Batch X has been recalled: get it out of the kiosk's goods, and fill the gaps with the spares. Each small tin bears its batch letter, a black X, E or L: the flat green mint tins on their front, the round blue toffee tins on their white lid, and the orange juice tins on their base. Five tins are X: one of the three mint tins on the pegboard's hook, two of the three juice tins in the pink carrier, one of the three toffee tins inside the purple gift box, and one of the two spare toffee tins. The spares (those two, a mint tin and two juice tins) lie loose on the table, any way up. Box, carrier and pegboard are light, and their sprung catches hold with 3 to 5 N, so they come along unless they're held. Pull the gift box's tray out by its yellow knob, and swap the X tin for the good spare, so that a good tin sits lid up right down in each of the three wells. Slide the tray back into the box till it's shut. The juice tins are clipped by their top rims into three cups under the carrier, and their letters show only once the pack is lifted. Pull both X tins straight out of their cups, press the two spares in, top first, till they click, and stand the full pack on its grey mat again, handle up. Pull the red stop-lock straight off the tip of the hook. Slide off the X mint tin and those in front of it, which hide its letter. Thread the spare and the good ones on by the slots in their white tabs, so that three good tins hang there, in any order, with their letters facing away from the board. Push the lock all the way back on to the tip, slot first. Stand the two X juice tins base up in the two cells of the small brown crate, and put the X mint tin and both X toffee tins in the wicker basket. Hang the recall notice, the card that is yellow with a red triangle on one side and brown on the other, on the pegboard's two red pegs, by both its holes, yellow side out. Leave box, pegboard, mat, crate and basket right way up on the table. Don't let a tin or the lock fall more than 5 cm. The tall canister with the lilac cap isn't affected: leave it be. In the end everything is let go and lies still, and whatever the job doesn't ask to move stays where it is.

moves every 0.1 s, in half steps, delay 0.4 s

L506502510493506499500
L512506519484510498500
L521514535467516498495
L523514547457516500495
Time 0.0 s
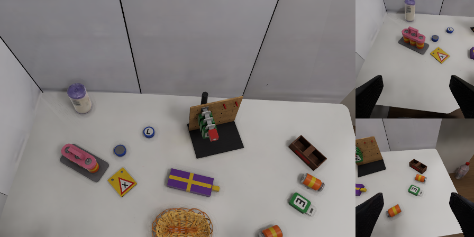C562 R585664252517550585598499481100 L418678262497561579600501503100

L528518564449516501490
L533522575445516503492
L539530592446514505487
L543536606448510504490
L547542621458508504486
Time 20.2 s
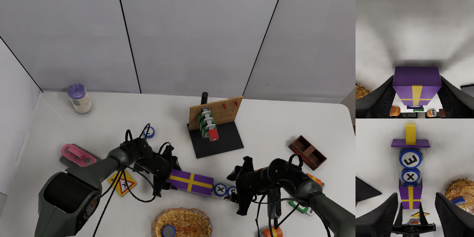C562 R532716300458590507478497403055 L494733312548587487525501597058

R494500513
R496500510
R497498510
R499498507
hold
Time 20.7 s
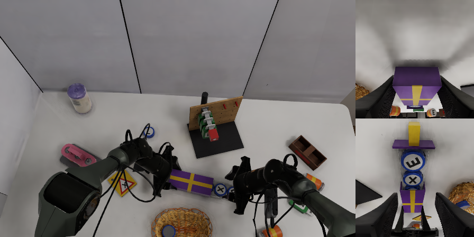C562 R532718301459591508478498403055 L494733312548587487525501597058

hold
hold
hold
R496518502
R491536504
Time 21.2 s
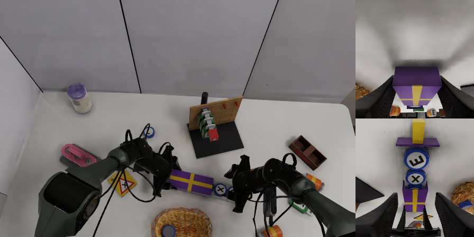C562 R531718302458590509477500403055 L494733312548587487525501597058

R487552505501500502500
R484558504
R487554501502500504500
R490550496
R495532493
R498518490
R502508488497500499460
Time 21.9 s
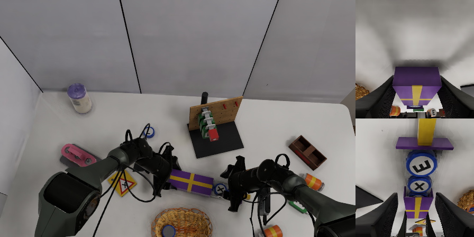C562 R529726305457590511477501403055 L494733312548587487525501597058

R502506488497500499460
R503504492497502499460
R503504492497502499461
R503504492497502499462
R503504492497500499461
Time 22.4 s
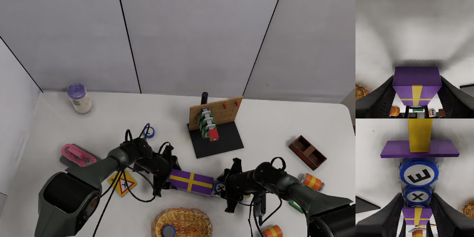C562 R527730305456589511477501403040 L494733312548587487524501597058

R503504492
R503504492
R504502494
R502502495
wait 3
R499474503501500502490
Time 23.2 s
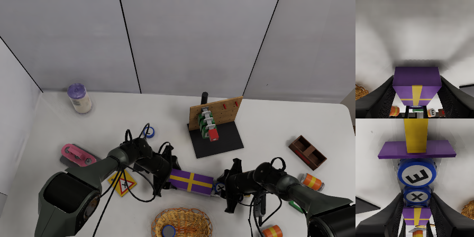C562 R527730305456589512477501403039 L494733312548587487524501597058

R497448503
R496430500503494501490
R492418501503490501490
R474418485504474500490
R458420465504462498490
R435430431504448498490
R422438409501442497490
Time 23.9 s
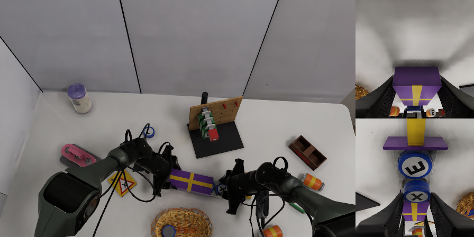C562 R528726303457590510477500403039 L494733312548587487524501597058

R410448401504440498490
R405454398504438498490
R414478410504440498490
R425496421502442499490
R446518451503456501490
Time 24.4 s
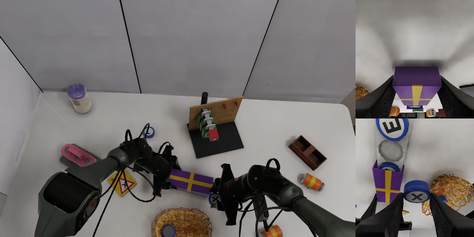C562 R519714290458591497506499400039 L494733312548587487524501597058

R462536475503468501490
R478552500503484503490
R487562516504494505490
R490554517505500507490
R490544513502502506490
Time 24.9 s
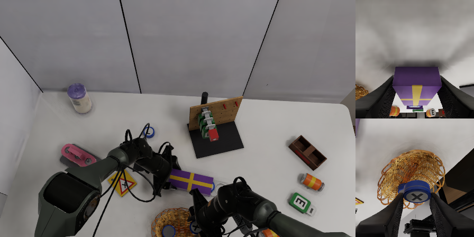C562 R505715271465592481542497409039 L494733312548587487525501597058

R487522510502500506490
R485506506
R486496508502500506514
R488494507502500506512
R489492509502500504510
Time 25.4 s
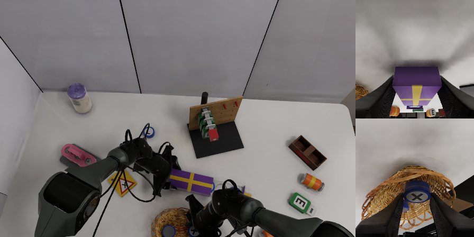C562 R505727271466592480547498412039 L494733312548587487525501597058

R489494509
R489494509
R489492509
R489492509
R490492506
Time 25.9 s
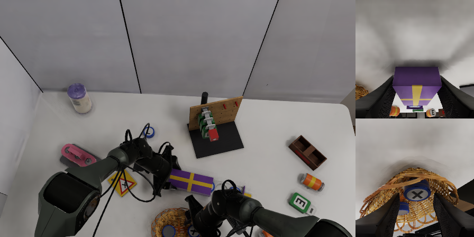C562 R504728271466592480547498412050 L494733312548587487525501597058

R493496503
R496498502
hold
hold
hold
hold
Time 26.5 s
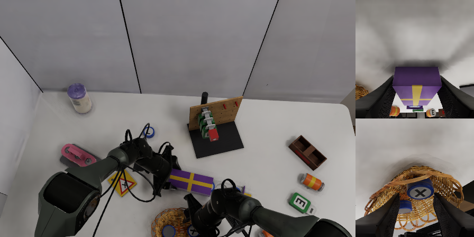C562 R503727272465592481547499412050 L494733312548587487525501597058

R503474503 L500500500500500500524
R506450509503500501500 L500500500500500500524
R510430509 L500500500500500500520
R515424511504502498500
R522428513503508497500
R526432511503514497500
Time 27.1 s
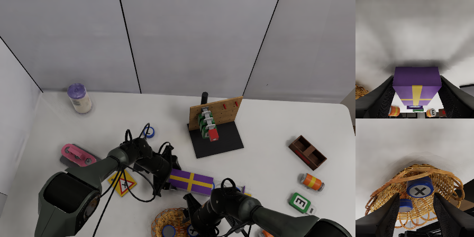C562 R503726272464591480547499412050 L493733312548587487525500597069

R555446523503532497493 L491472506
R582458536503546497493 L478446509500496500500
R612476543502552495489 L473424513
R629490542500552494492 L472414516
R640496547500550496493 L483428511510514504500
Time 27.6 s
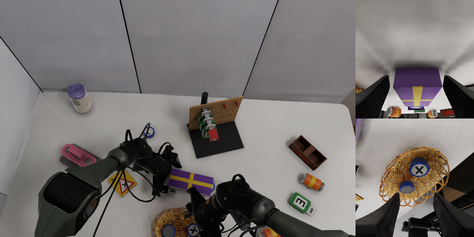C562 R505712274463591483542500409048 L493733312548587487526500596080

R643496550500550496500 L491442510522532506500
R643496550502546495500 L485452526532548511500
R638494548502542495500 L478456537538558515500
R622496539502532495500 L468464550539562517493
R607496530500526496500 L462474556538562519493
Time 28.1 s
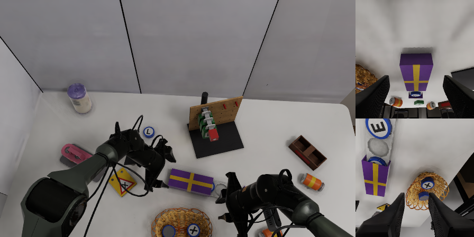C562 R527707284460592497506500400034 L488721313546588487528499596080

R579492524500518496500 L464476560538562519492
R560492521503512497500 L465480562540562518495
R536496509501506497500 L466482566540562518493
R520500503 L468482569542564518495
R510502498 L467482572542564518494
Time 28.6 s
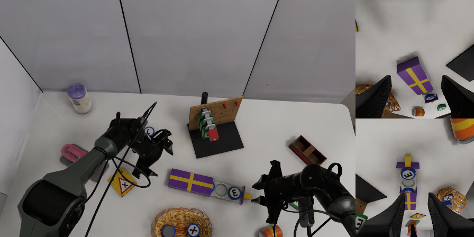C562 R551706294462592508477500403033 L483715321533594493563484576073

R508502499 L465484573542564518500
R508502499 L465486574542562518500
R508502499 L468486580544562517500
R506502500 L472490580544562517500
R504502498 L474492580545564516500
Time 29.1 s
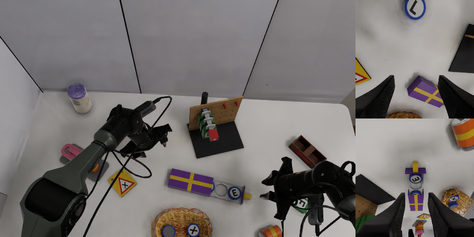C562 R556705296463592511473500404033 L475712332521598505590479537064

L478498574545562516500
L483502570545562516500
L489512554538554515500
L496518543534548514500
L500528532525530507500
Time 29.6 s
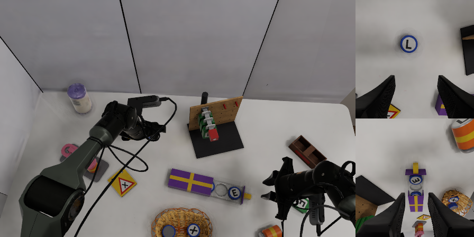C562 R557705296463593511473500404033 L469712344516597520599486491063

L505534528517516504500
L505522522509506501500
L505508517506502500500
L503496514506500500500
L504490516507500497500
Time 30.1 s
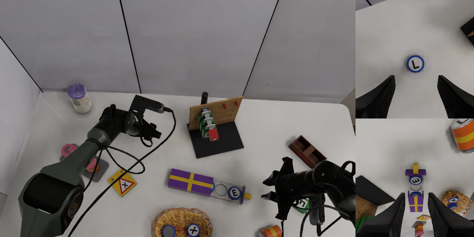C562 R557705296464593510473500404033 L467716351517593533591498458063

L504490516507500497500
L504490516507500497500
L503490514506500498500
L504492509
L502494506
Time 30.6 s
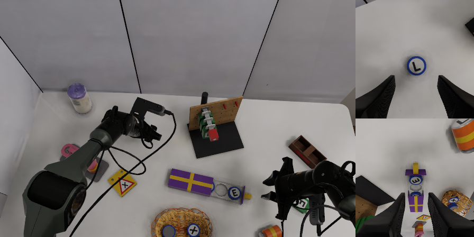C562 R557705296464593510473500404033 L467720352517593533590499456063

L502496504
hold
hold
hold
L510518503
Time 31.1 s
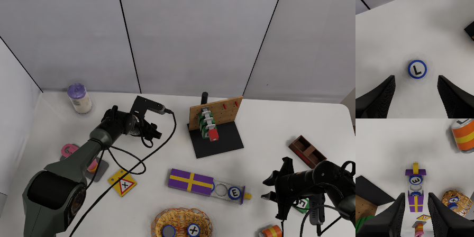C562 R557705296464593510473500404033 L467719354518592536590500456063

L519538503
L522554506
L523562508
L523554508
L519546510
L509526507
L500510506
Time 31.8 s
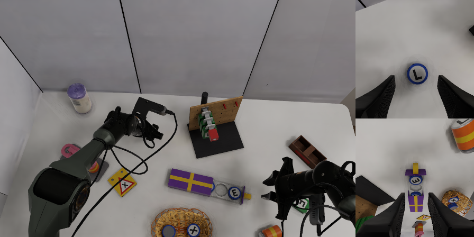C562 R557705296464593510473500404033 L468724355518591536590500456063

L501502502503500501460
L501500502503500501460
L500500500500500500460
L499502498500500500462
L498502496500502500462
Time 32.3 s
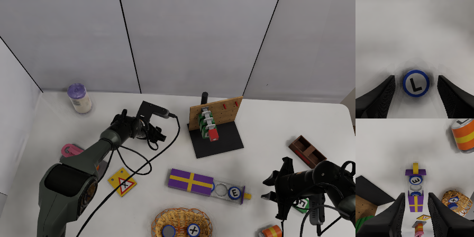C562 R557705296464593510473500404033 L470732357518592536590499456056

L500502496498500501462
L500502496
L498502496
L498502496
L498502496
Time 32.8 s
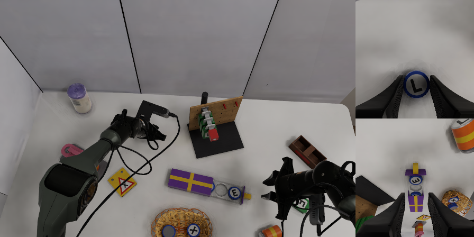C562 R557705296464593510473500404033 L470732357518591537590500456039

L498502496
L498502496
hold
L499474498
L501446497501498497490
L496434491499502498490
L492428490
L491442471504516498490
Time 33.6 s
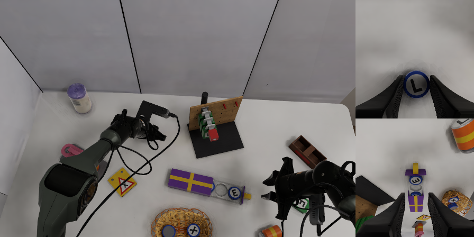C562 R557705296464593510473500404033 L470732357518591536590500456039

L492458454504528500490
L517470420503546501490
L546472400503560501490
L575472392504566500490
L598474389504568500490
